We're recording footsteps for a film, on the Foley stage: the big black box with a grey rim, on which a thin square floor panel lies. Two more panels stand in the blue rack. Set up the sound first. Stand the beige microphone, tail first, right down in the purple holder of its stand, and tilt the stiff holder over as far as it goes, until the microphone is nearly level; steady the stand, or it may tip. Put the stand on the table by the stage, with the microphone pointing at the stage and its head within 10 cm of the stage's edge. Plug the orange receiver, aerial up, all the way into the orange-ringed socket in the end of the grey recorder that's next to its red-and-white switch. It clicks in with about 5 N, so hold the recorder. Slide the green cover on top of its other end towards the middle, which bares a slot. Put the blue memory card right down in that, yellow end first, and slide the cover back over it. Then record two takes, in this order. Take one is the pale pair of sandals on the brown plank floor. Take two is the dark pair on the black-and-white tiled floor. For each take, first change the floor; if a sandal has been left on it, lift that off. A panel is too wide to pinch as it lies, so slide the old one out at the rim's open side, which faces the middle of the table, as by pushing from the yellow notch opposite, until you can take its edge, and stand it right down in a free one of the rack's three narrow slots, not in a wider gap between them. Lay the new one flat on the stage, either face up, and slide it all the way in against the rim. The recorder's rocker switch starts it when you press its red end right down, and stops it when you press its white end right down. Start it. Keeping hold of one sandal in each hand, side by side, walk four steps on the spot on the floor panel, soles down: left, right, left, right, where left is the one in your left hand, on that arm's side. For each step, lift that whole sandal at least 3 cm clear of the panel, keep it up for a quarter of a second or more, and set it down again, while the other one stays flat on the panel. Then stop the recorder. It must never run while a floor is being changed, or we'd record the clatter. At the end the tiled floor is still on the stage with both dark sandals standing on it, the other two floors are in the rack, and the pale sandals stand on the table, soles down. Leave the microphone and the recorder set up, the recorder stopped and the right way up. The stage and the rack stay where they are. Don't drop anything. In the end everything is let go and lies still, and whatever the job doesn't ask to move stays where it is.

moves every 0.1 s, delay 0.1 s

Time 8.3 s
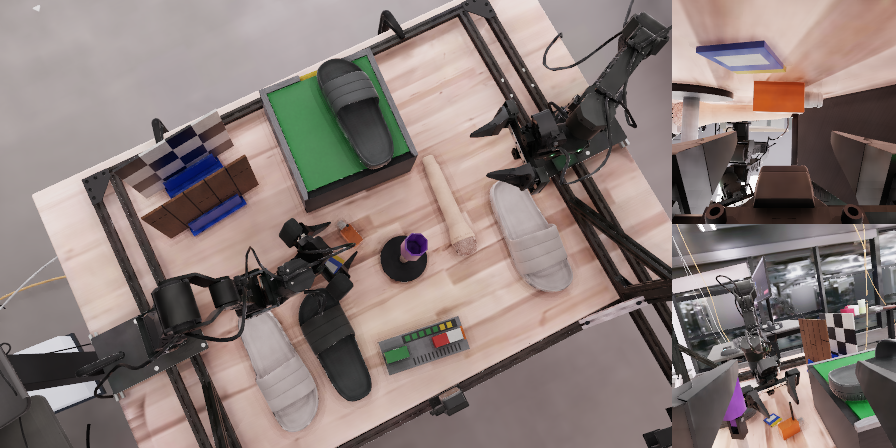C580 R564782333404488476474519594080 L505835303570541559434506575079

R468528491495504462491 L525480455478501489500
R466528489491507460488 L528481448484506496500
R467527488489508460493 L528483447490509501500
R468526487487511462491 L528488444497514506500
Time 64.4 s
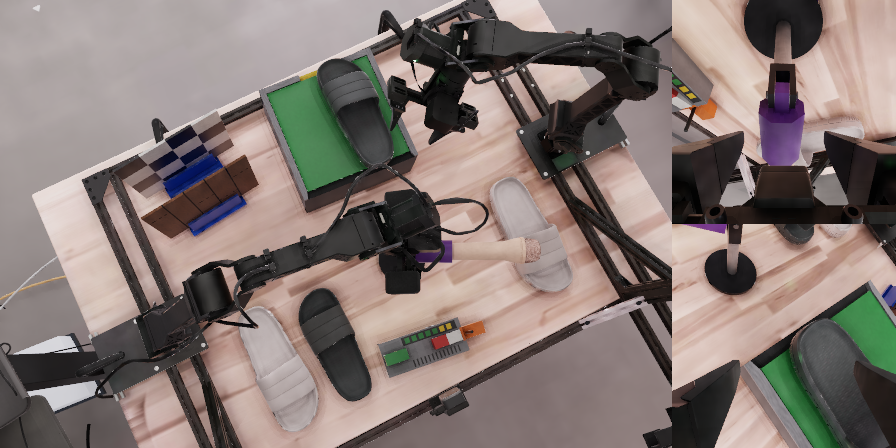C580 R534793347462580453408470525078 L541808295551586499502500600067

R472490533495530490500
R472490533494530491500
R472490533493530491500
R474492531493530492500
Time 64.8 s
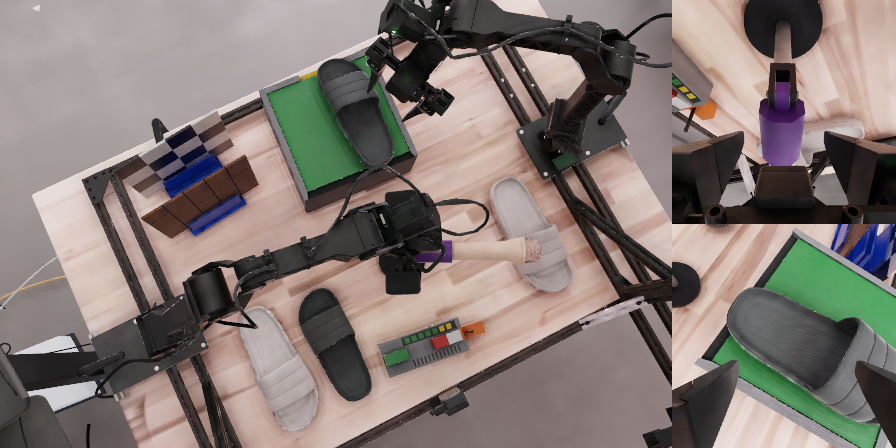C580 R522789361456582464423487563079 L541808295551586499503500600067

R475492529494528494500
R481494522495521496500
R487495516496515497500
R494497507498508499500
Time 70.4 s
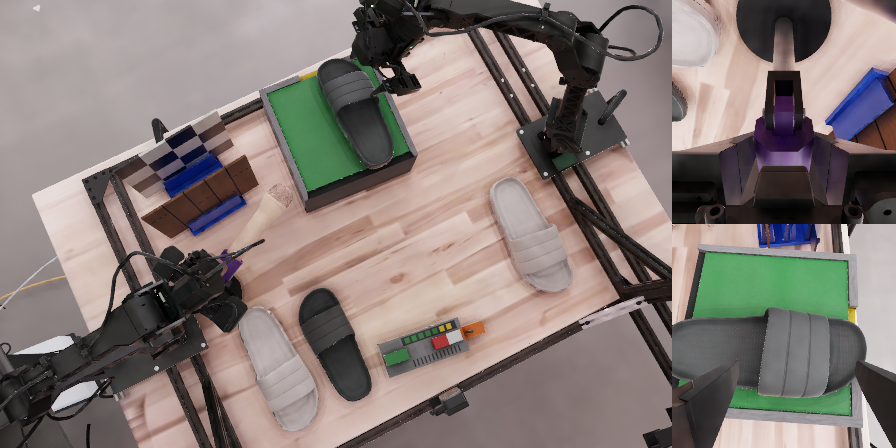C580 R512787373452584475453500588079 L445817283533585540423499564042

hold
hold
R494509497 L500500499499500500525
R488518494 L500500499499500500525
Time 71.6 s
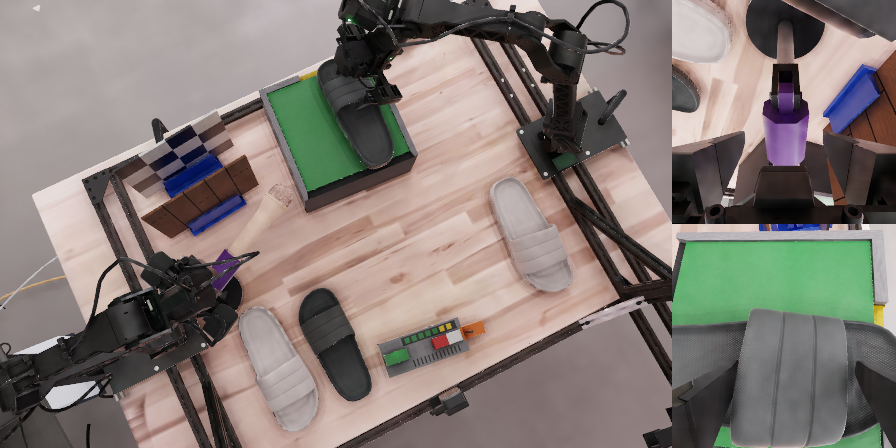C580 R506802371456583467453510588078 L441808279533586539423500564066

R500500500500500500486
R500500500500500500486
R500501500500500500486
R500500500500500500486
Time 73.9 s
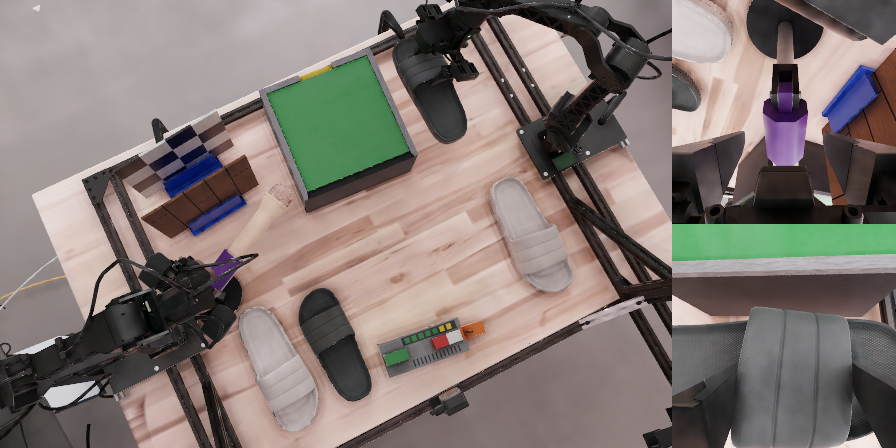C580 R546813386458585467455512588068 L441807279533586540423500564066

R506542501
R501534501
R500531500
R500522500
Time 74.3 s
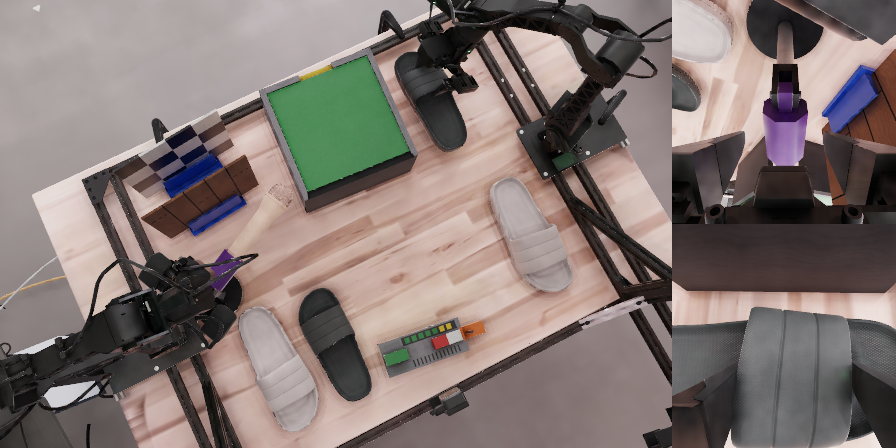C580 R548829387457584467453511588068 L441807279533586540423500564066

R500515500
R499507500
R500502500
hold
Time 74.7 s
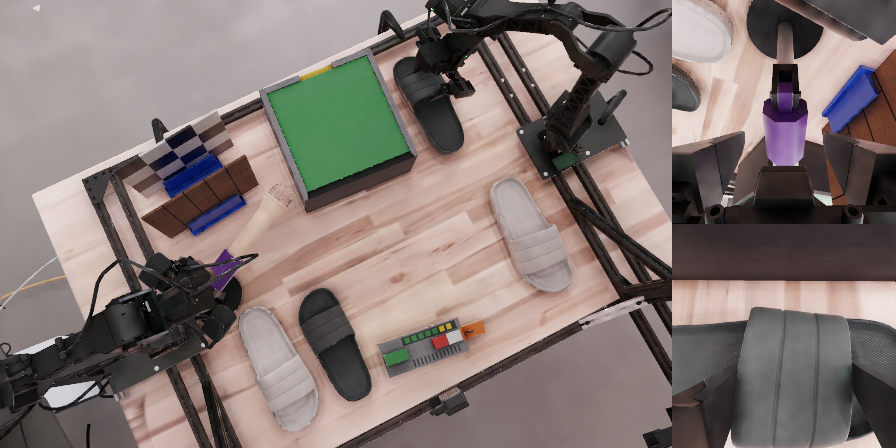C580 R548834387457584467453511588068 L441807279533586540423500564066

hold
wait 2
R500500500500500501514 L509497506506507503500
R500500500500500501513 L517493512513515505500
R500500500500500500510 L526491518519521508494
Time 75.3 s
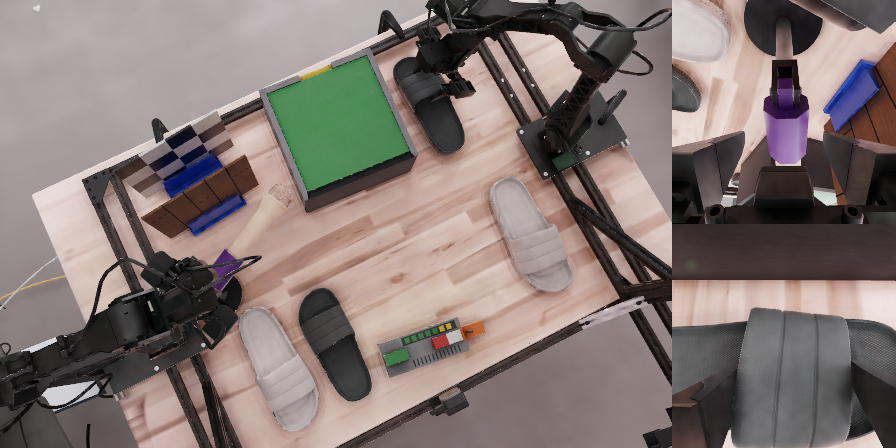C580 R548834387457584467453511588074 L443806280533584542427495568066

L531490520523522510494
R505490503 L536492522525521511490
R510481507 L538494524526519512493
R514473511 L541498526527516514491
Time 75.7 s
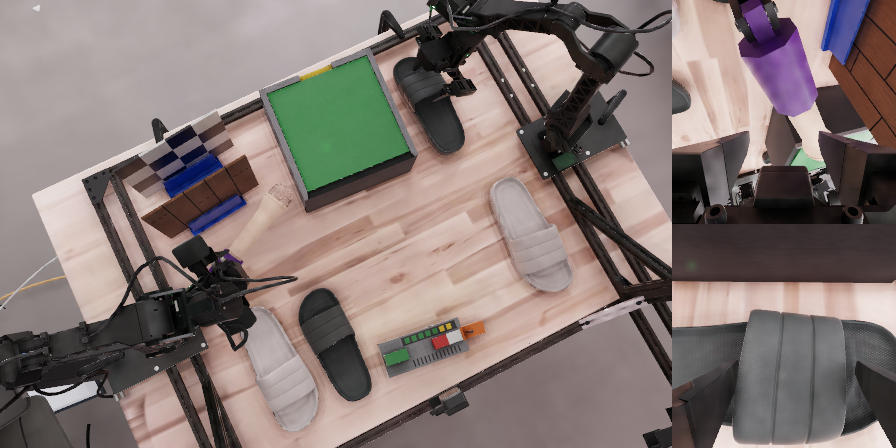C580 R548833388456584467453510588079 L454803287537575555449467580058

R516471510 L544501526528514515495
R495465509500499500479 L546504527529510515491
R475460507501499500479 L547506528530508516493
R456463503502500500468 L550510528531505516488
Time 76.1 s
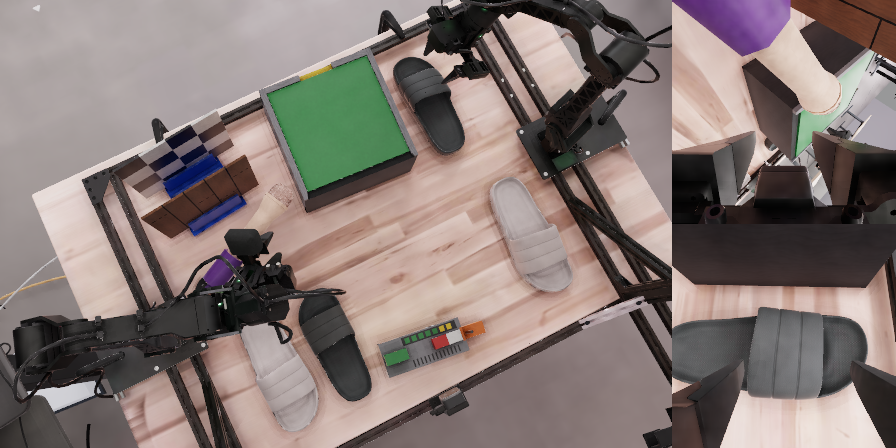C580 R550819392457584466452511587067 L475803299535555576479426564045

R448471500502501499479 L553512528531502516491
R442477498503503500470 L554515527529498513492
R441480497503504501479 L554516526528496511500
R440484497503506501475 L549516523524495507500
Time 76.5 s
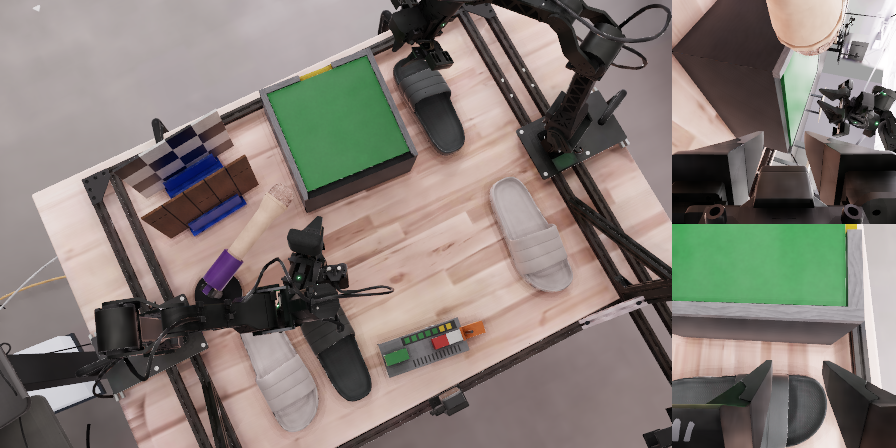C580 R529808392456585470454508589029 L496809309528526592498404528033

R439487496503508502485 L544515520520494503500
R438492497503510503484 L532512514514495500500
R438495496503511504492 L522509509510497499500
R445502496503510504500 L511504505505499499500
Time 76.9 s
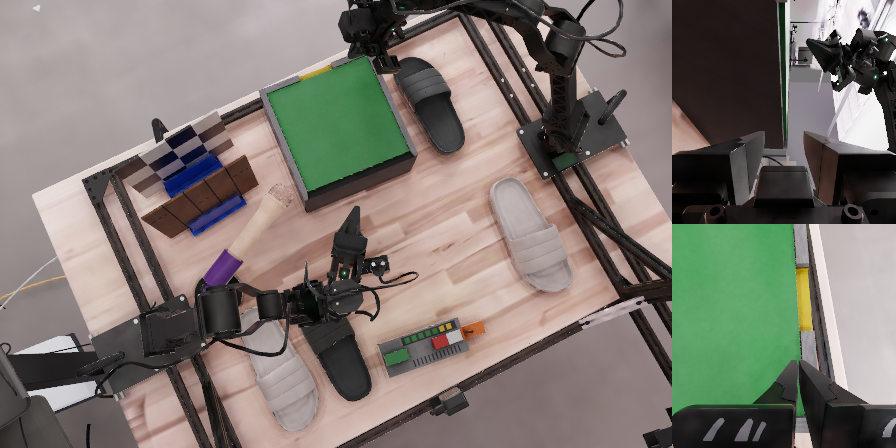C580 R504804390451585479464503593001 L512814316521503598502400503033

R452507496502510504500 L503501502
R473519498501506502500
R489525500
R499523501
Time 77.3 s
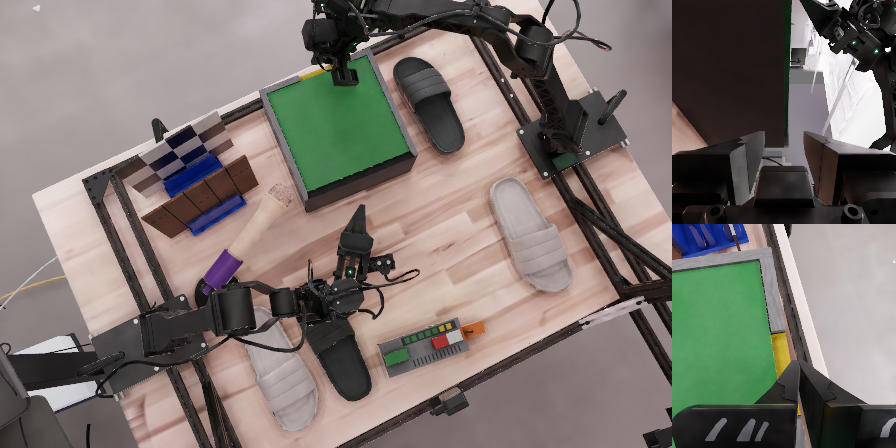C580 R489808389446583486475500597000 L514815317521501598502400500033

R500516500
R500507500
R500503500
hold
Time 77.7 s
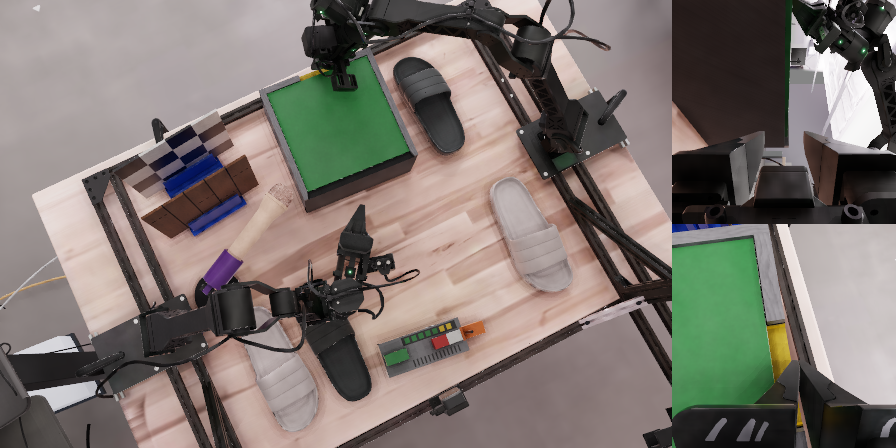C580 R489814389446583486475500597000 L514815317521501598502400500033

hold
hold
R502502494
R504504489
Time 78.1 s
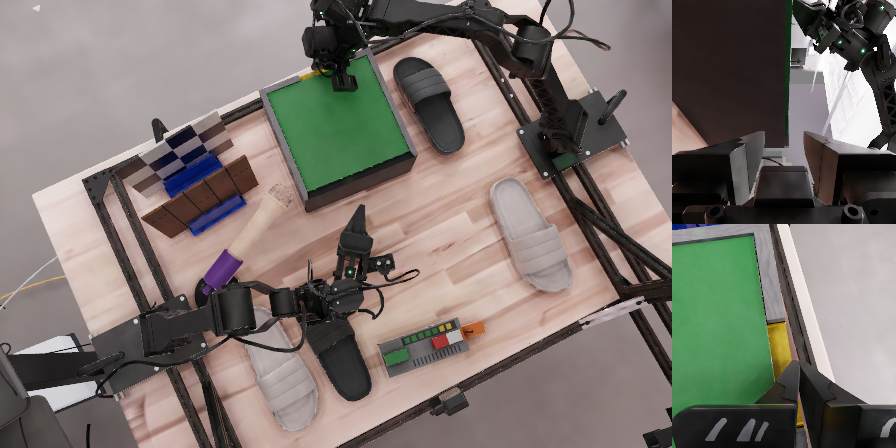C580 R489814389446583486475499597000 L514815317521501598502400500032

R507505482
R509503479
R510503477
R510503477
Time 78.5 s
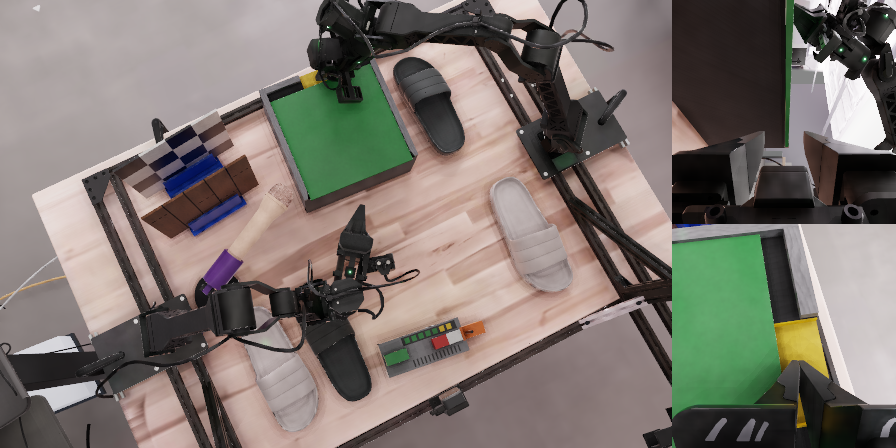C580 R491815382446583487475499597000 L514815317521501598502400500032

R509502480
R508502482
R505502489
R502501496
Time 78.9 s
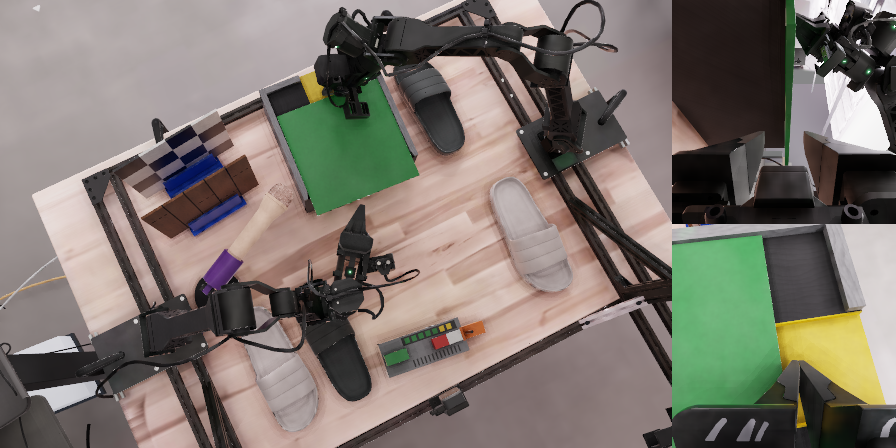C580 R494815375445583487475498597000 L514815317521501598502400500032

R501502500
R501502500
hold
R501502500
hold
R499488501 L502500510
R499475503 L504499520
R507455507496498506521 L504498525
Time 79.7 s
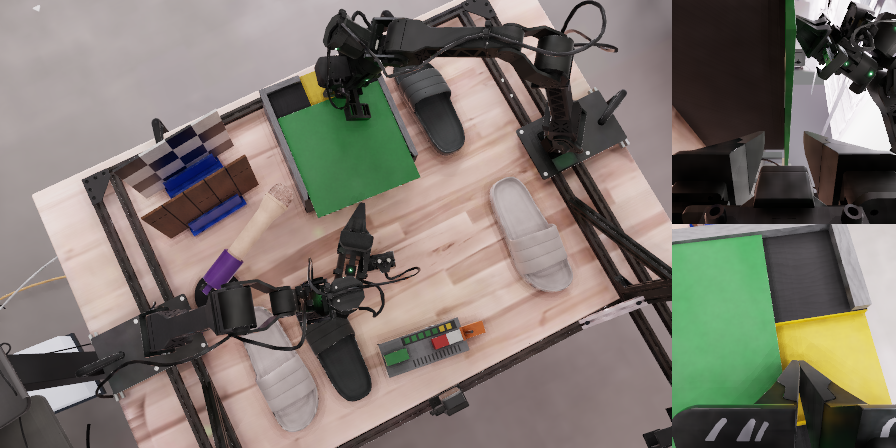C580 R495814374446583487475499597000 L514815318520501598502400500032

R516443509492495510521 L505499524
R530440510488491517540 L504500519
R539442510486489523528 L503500514
R543448511487489527530 L502500507500500500468
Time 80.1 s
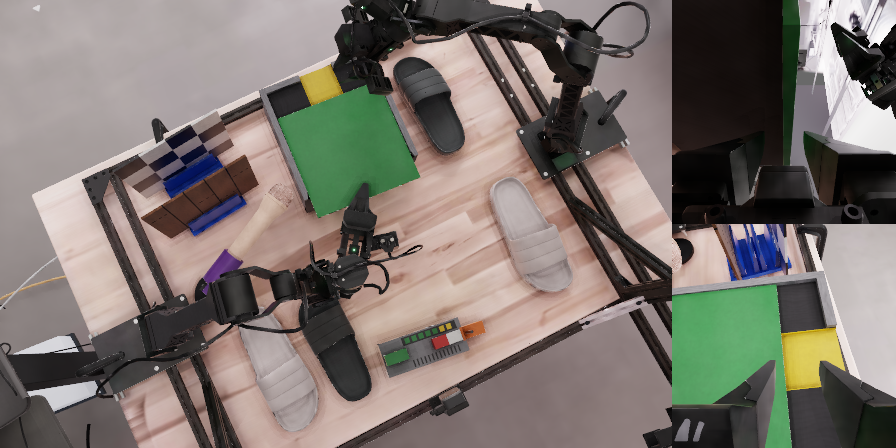C580 R503791378435571472466507594036 L516815328520501598502400501032

R543451511490490528517 L501499502500500500468
R537459509495492525509 L501499500500500500481
R532465508497494522500 L500502500
R522475505499496516500
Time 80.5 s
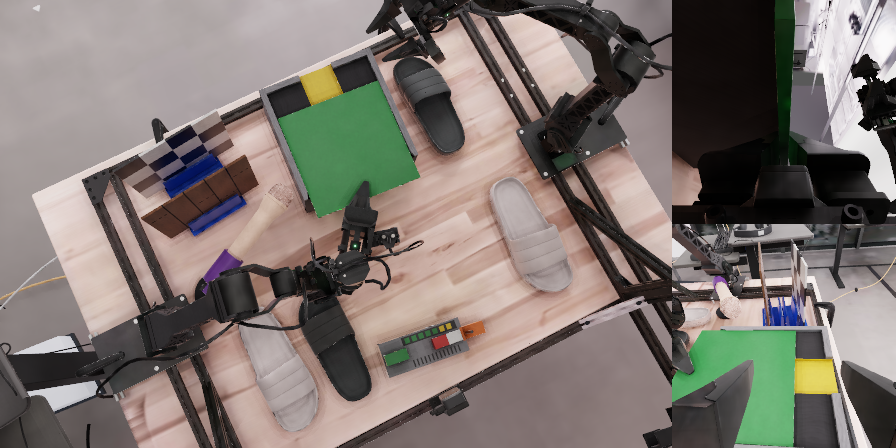C580 R520773382419539456453503588059 L516815329520501598502400500005

R516483504500497511500
R507492502500498505500
R503496501
hold
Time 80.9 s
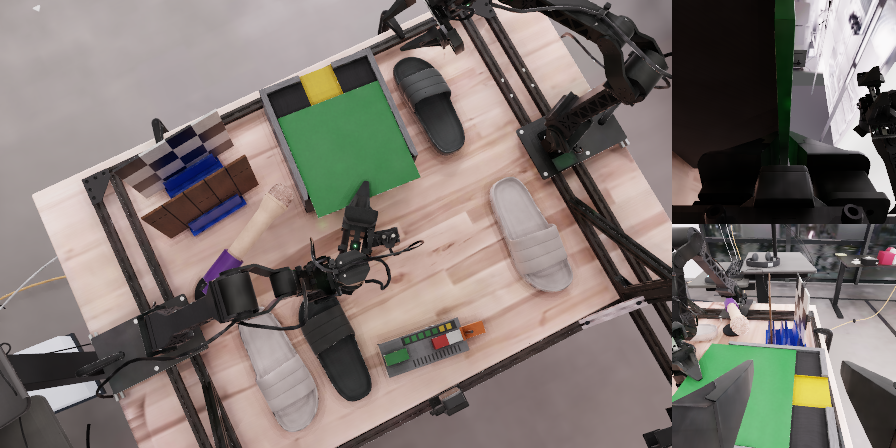C580 R525767384417528453450498587059 L516815329520501598502400500005

hold
hold
L500489500
L499477500
L493462504497506504496
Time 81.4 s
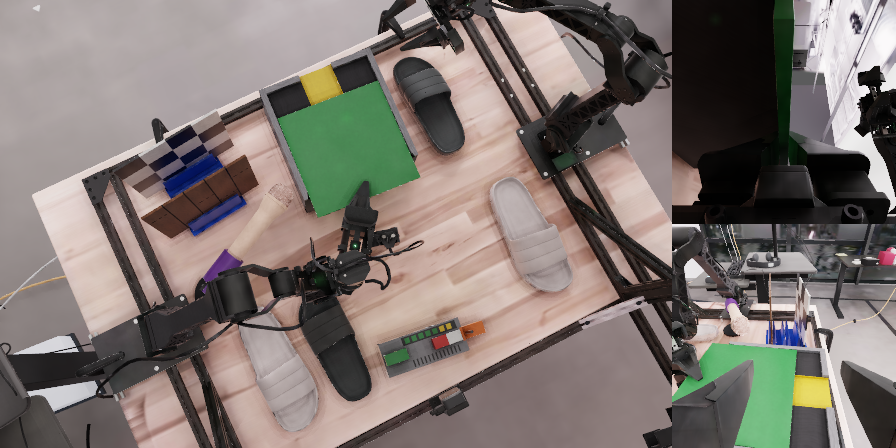C580 R525767384417528452450498586059 L516813329520501598503400501005

L488452509495511507496
L479449511490515502496
L473451511486515496496
L467456510482514489496
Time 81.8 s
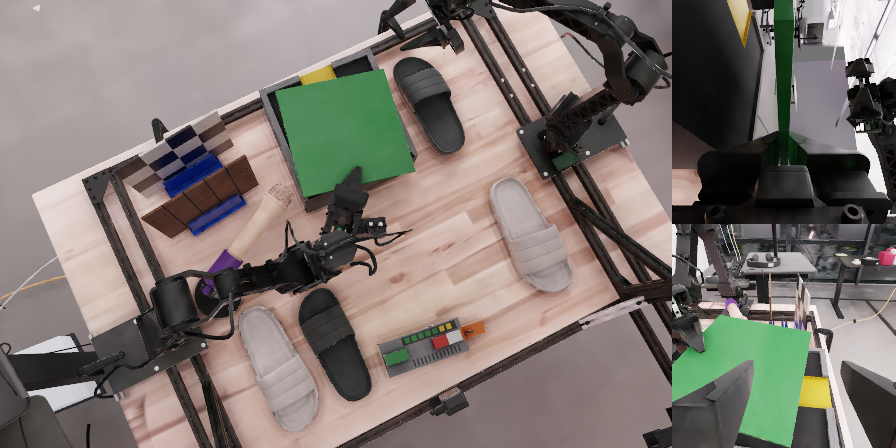C580 R525767384417528452450498586059 L512798332532510594510401508005

L465459508480513486496
L464463505479510484496
L464465503478507482496
L464468501478505482496
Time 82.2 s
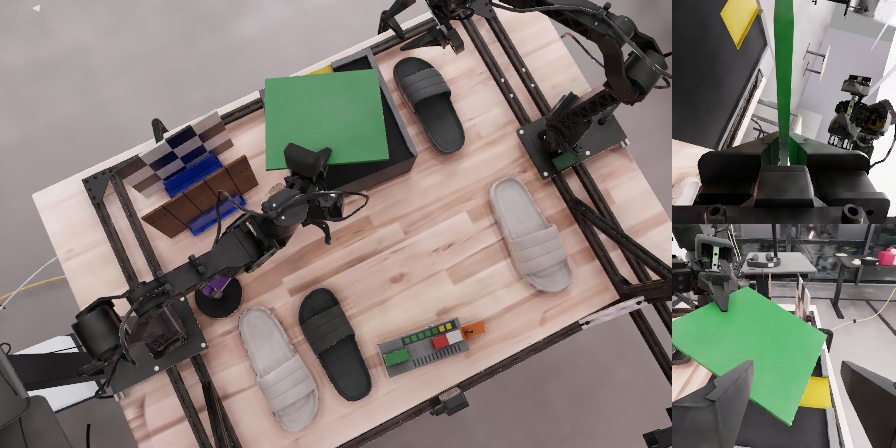C580 R525767384417528452450498586059 L496781336552530580493408539005

L463470500478503482496
L462474498477500483496
L462476497477498484496
L459480495476495486496
